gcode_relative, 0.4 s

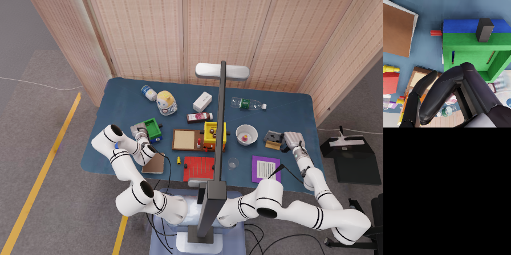R 351 -410 207, 12 41 -90, 99 -3 12, 30, tips -17 92 122, -33 117 147, -32 73 91, -46 74 76, -62 80 65. L 433 305 104, 23 -44 -87, 89 45 1, 32, tips 17 89 119, 41 118 147, 35 74 84, 48 75 70, 64 78 60. Camera -183 38 1301, 49 1 -87, 4 -100 1

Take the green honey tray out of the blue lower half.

T1 G91 G1 X0.0 Y0.0 Z0.0 A0.0 B0.0 C0.0 S34.5
T2 G91 G1 X1.4 Y-6.0 Z-7.8 A-0.4 B-0.1 C-0.1 S28.9
